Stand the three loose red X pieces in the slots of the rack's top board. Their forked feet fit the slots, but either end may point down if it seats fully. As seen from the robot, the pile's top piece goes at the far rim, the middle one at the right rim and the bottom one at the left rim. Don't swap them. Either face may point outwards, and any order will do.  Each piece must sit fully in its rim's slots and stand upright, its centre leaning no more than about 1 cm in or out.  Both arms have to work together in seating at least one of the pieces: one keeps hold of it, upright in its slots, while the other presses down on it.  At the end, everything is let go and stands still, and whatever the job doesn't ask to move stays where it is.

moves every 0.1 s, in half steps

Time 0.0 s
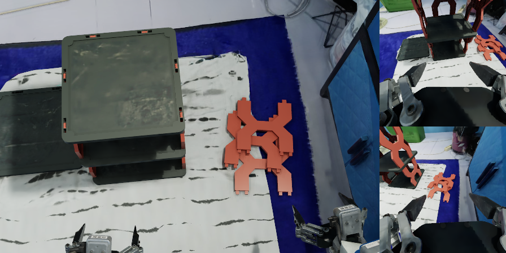C568 R565745307479559578597501526102e607669169 L460745293502560580600502496101e455667149

R500520522500504500460 L503472510504500500460
R498540544500510500460 L506444519510500499460
R497550554498512500465 L508428523514500499469
R497534534498506500483e510534541 L505456513508500499487e470488499
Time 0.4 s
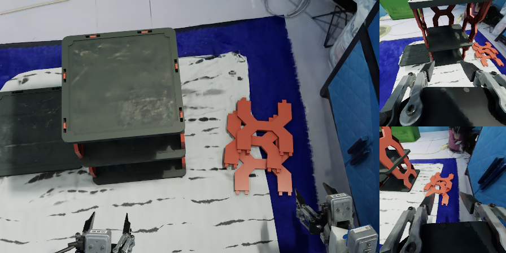C568 R565751315483559579598501520060e603677174 L461736296502555584600501497062e455666148

R499532534500506500494e520530544 L505454515508500499500e464488500
R496542544498508500500 L508442517510502499500
R493550554498510500500 L512428523512502497500
R497532534500508500500 L505454515508502499500
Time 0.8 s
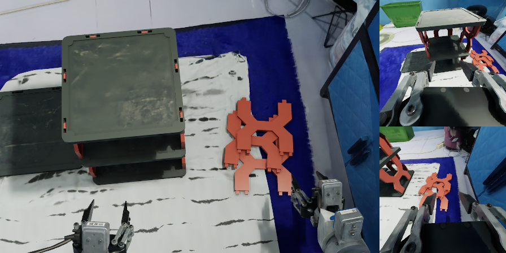C568 R564759324488559580599501514057e602685184 L462725300503549587600501496060e451665148

R499536532498508500500e508526543 L507456515506502501500
R498544544498510500500e506534559 L508444519508500501500
R494548556500508500500 L509428527512500499500
R495534532 L506454519508500499500e483502506
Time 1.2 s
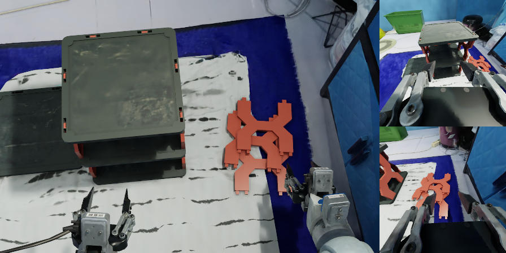C568 R564766333493559580600501508057e601691193 L463714303503544590600501496060e450665148

R499536532498508500500 L506456525506500499500e480512514
R497544546498510500500e494528560 L513448533
R494548556500510500500e497530574 L514432542506502499500
R499532534500506498500 L509452527506502499500
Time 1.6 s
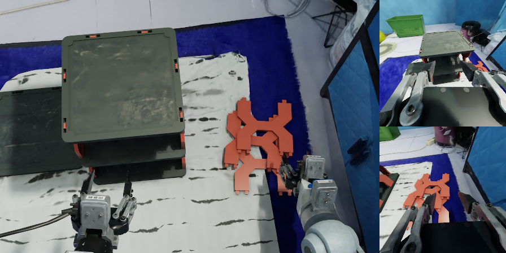C568 R564774342498560580600501501057e599697204 L465705309504542591600500495060e448670153

R497536530498508500500 L511462533
R496544544498510500500e486522561 L513462546498500500500
R497550554498510500500e488522575 L518444558498502498500
R497534534 L512460537e476542554
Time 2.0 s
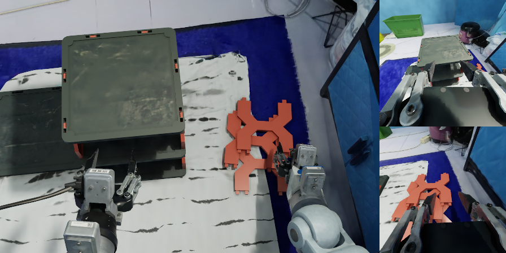C568 R563781351503560580600501495057e596700214 L467698317505544590600500495060e445680164

R499516508 L511468545498500500500e474550574
R498506498 L520482556488500501500
Re525496515 L521468568492502499500
Re530496519 L513482546493504505500e358480634
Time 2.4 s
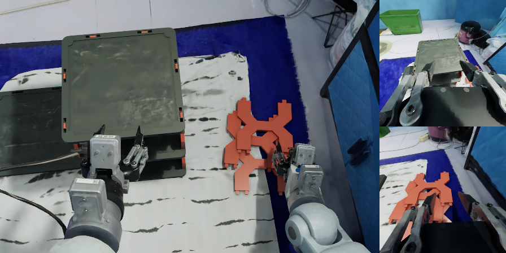C568 R563783351504561579600501494057e597700216 L470694327505550586600498495060e425685187

L510484539495502506500e410478610
L515492534492502501500
L508486537
Re517496512 L507490529496502502500e465484571
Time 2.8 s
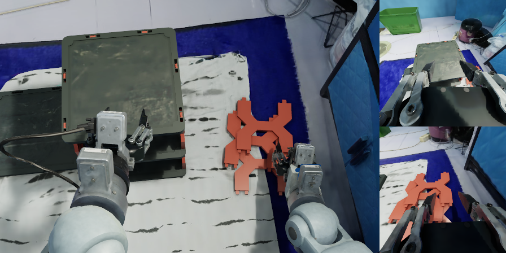C568 R563783351504561579600501494057e599700218 L473693333505554584600499495060e414682205

Re521496514 L506496521e466478561
L502490522498500502500
L504496517
L504494517498500500500e480484538
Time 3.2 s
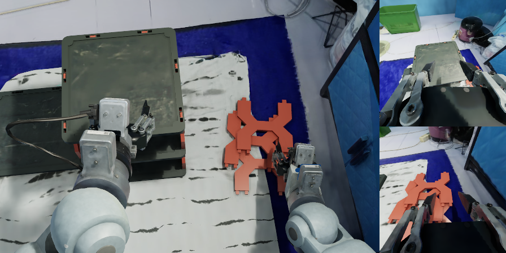C568 R563783351504561579600501495057e602699219 L473691337505556582600499494060e410681214

L505498515e474476542
Re515496512 L500496516498500502500
Re515496512 L501500508
L502498504e493492511
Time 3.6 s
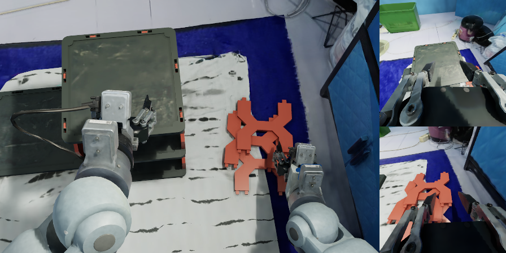C568 R563783351504561579600501494057e604699221 L474691339505558582600499494060e408678219

Le489490507
hold
hold
hold
R499514512
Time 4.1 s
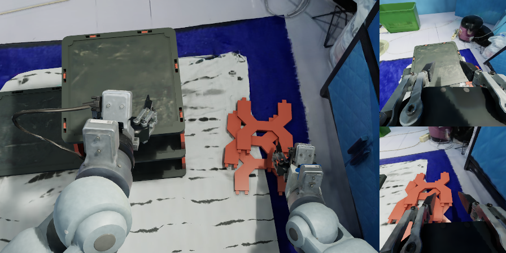C568 R563783351504561580600501495057e603699221 L474691339505558582600499494060e407677220

R498526520500502502500
R498528520
R498524516
R499514510e506500519
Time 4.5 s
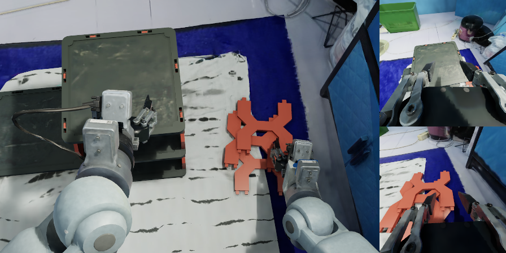C568 R563788355504561579600502493057e601700225 L474691339505558582600499494060e407677220

R498512504e508498517
R500514504
R502516502
R500514502
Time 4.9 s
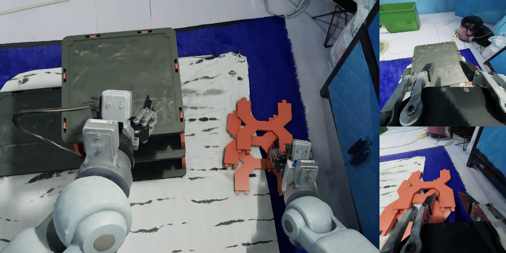C568 R563790356504561579600502493057e601700228 L474691339505558582600499494060e407677220

R498514502
R496516502
R496510500e509498513
R498504500e511496509
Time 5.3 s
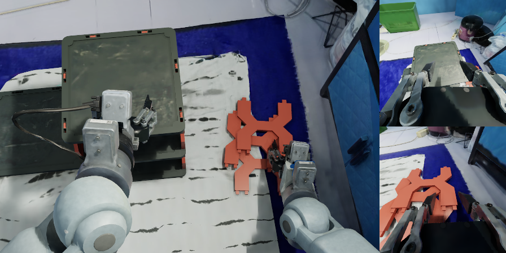C568 R563793356504561579600502493057e601700230 L474691339505558582600499494060e407677220

hold
hold
hold
R500498500502498500460
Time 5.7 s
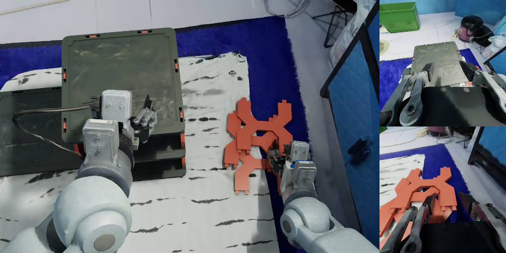C568 R563793356504560580600502494051e601700230 L474691339505558582600499494060e407677220

R500498500502498500460
R500502498500500500460
R500504496498500500466
R500502498498500500466
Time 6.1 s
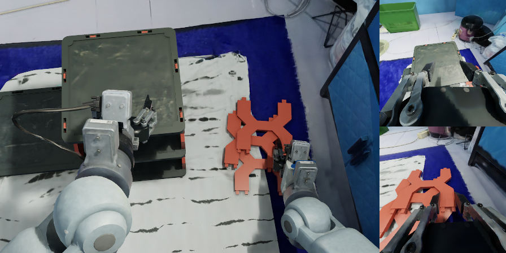C568 R563792356503560580600502494035e602700230 L474691339505558582600499494060e407677220

R498502498500500500466
R498502496
R498504496
R498502496
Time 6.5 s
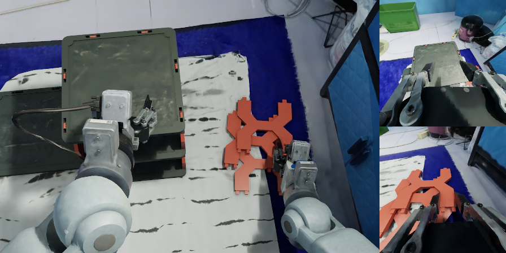C568 R563792356504560580600502494035e602700230 L474691339505558582600499494060e407678221

R498502498
R498502498
R498502498
R498502498
R498502496
R498502498
R498502498
R498502498
R498502498
R498502498
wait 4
R494472499502500500490 L520506502490500497500
R490442501506498499490 L540514504482500494500
R487420509512498499490 L551508509483500492500e520508582
R491446509510500499490 L529504507490500497500e498488556
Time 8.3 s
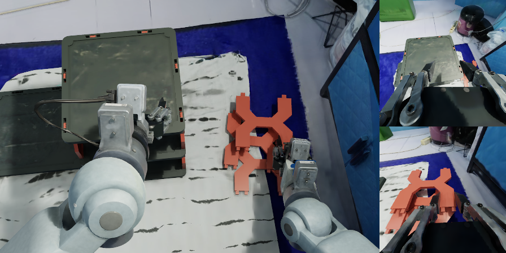C568 R561783356503557582600501495035e604699227 L481694340507566575600494495060e411680232

R485448507512498499490 L531502509492500497500
R479436508516498498490 L542512506484498494500
R473422509520498498490 L554512507481498492500e526498577
R483450506514498499490 L529506507490500495500e494474556
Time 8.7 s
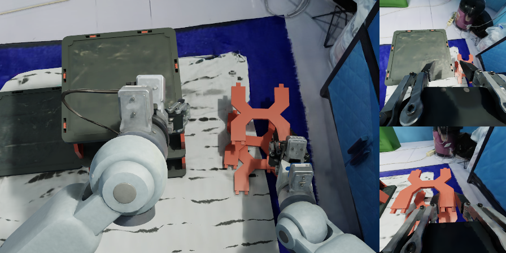C568 R557772357503548587600500497035e605699225 L489696340510574567599489497060e415680244

R483452506514498499490 L527504511492500497500
R481436508519498496490 L540512506482498494500
R471424509522498498490 L553512509481498492500e508462581
R481452506514498499490 L527504511490498497500e482448558
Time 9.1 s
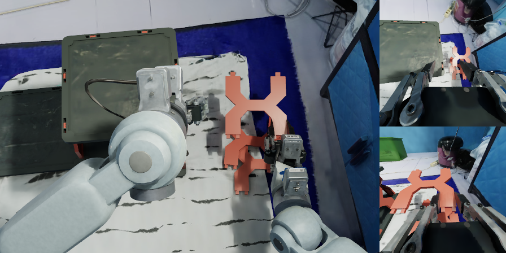C568 R553761358503538592600498498035e605699224 L497698341512580559599485500060e417675256

R481454504512498499490 L521506510490500499500
R479436506518498498490 L540514504484500494500
R471422507522496498490 L549512509483498492500e509454567
R483452506514498499490 L529506507490498497500e497452548
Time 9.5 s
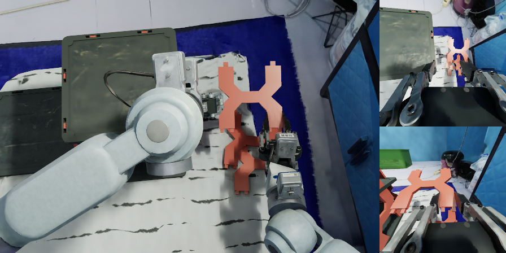C568 R548751358501527596600495500035e605699223 L504700342515585550598481503060e417667266

R483452504514498499490 L505498509
R479436504521498496490
R472424503524498498490 Le481464512
R481452504514498499490 Le476452516
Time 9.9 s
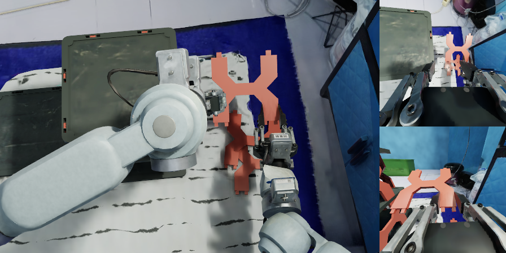C568 R544740358500516599600493501035e605699223 L505700342515586550598481503060e415662269

R484450502516498500490e507498513 L498498504
R480432502522498496490
R472426499524496496490 Le485464511
R474424495526496499490 Le482454514
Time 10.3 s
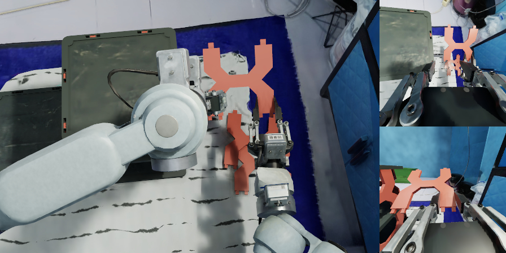C568 R540728358498501600599489502035e605699225 L505701343515586550598481503060e412656271

R477424492528496497490 L496496502
R479436492524496496490 L500500500
R481442486524496496490 Le489468509
R486442482524496496490 Le487460511
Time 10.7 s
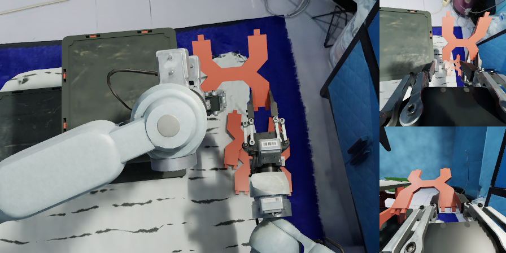C568 R535715355495482598599486503035e605699226 L505701343515586550598481503060e410650273

R487452485522496498490 L498496502
R495472491514498499490
R497478494510500499490
R495472491512498499490 Le491466509
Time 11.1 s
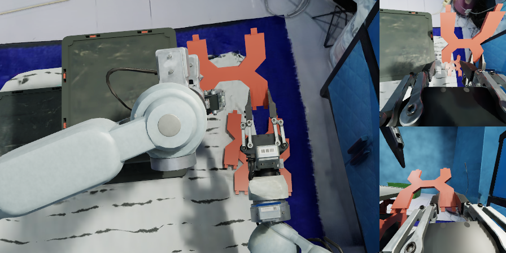C568 R533709352493472596599484503035e605699226 L505700343515586550598481503060e410647273

R493472491512498499490 Le491458511
R497478494510500499490
R498480496508500501490
R498480496508498501490e509498515
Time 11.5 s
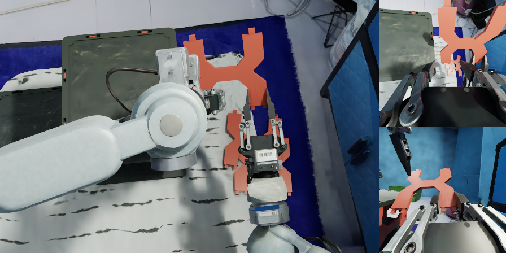C568 R532705350492467594598483502035e605699227 L504700343514586550598482503060e409642275

R498480496508498501490e511498515 Le495474506
R496482498508498499490 Le493466507
R496484498508498499490
R500490500
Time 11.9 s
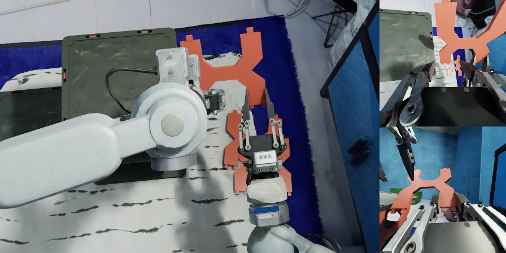C568 R531703349490463592598481503035e606699228 L504700343514586550598482503060e408639276

R502494500
R502494500
R502494500
R502494500
R502494500
R502494502
